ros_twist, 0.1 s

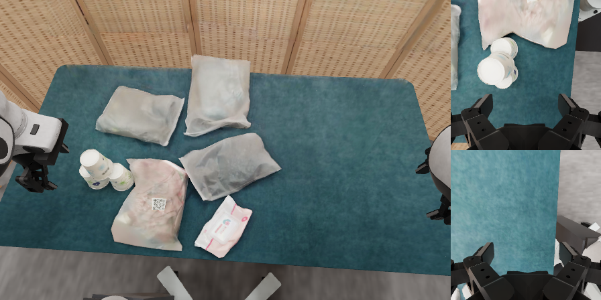R 314 -427 313, 0 0 -100, -100 -1 0, 85. L 333 378 241, 0 0 -100, -100 -2 0, 85. Camera 106 -37 859, 44 4 -89, 8 -100 0

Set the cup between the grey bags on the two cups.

right_twist: {linear: {x: 0.000, y: 0.000, z: 0.000}, angular: {x: 0.00, y: 0.00, z: 0.00}}
right_gripper: {position: 0.085}
left_twist: {linear: {x: -0.060, y: 0.018, z: 0.021}, angular: {x: 0.00, y: 0.00, z: 0.00}}
left_gripper: {position: 0.085}
